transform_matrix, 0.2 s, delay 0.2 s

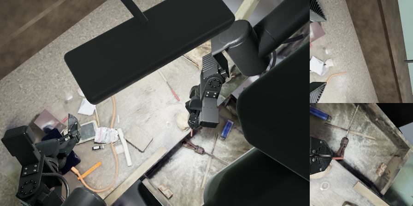R 181 -19 74, -31 27 -91, 63 78 2, 4. L 377 329 247, 79 -22 -57, -27 -96 -1, 108. Camera 114 169 906, 23 -14 -96, -53 -85 0
right matrix: -0.715 0.629 -0.306 0.181 0.567 0.777 0.272 -0.019 0.409 0.021 -0.912 0.074; gripper: 0.004
left matrix: 0.549 -0.269 0.791 0.377 -0.158 -0.963 -0.218 0.329 0.821 -0.006 -0.572 0.247; gripper: 0.108

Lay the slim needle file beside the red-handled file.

right matrix: -0.813 0.459 -0.357 0.231 0.406 0.888 0.217 -0.042 0.417 0.032 -0.908 0.070; gripper: 0.000
